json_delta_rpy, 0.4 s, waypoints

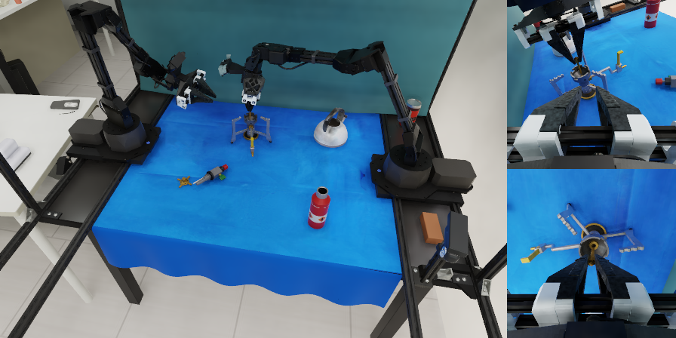R 146 57 130, -4 17 -98, 100 4 -4, 9. L 141 190 161, -19 -96 -22, -95 24 -21, 18. Camera -819 -128 792, 70 13 -70, 17 -99 -1

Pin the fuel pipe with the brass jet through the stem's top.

{"right": {"position": {"x": 1.6, "y": -2.3, "z": -2.2}, "rotation": {"roll": 0.0, "pitch": 0.9, "yaw": -0.3}, "grip": 0.00}, "left": {"position": {"x": 28.9, "y": -7.4, "z": -81.1}, "rotation": {"roll": 7.5, "pitch": 9.7, "yaw": 4.6}, "grip": 0.34}}
